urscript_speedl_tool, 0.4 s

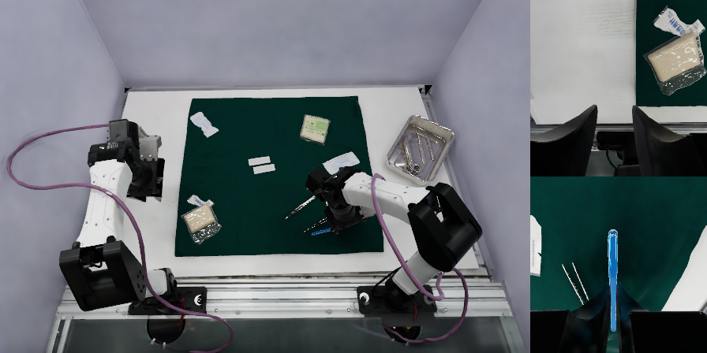R 206 933 360, 32 94 6, 25 -2 -97, 6. L -306 811 401, 0 96 28, 100 0 1, 38. Camera 963, 0 87 49, 100 0 0

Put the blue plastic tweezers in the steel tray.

speedl(in_tool([0.198, -0.094, -0.023, 0.26, -0.01, -0.56]), a=5) # right
rq_move(255) # right
speedl(in_tool([0.000, 0.000, 0.000, 0.00, 0.00, 0.00]), a=5) # left
rq_move(142) # left
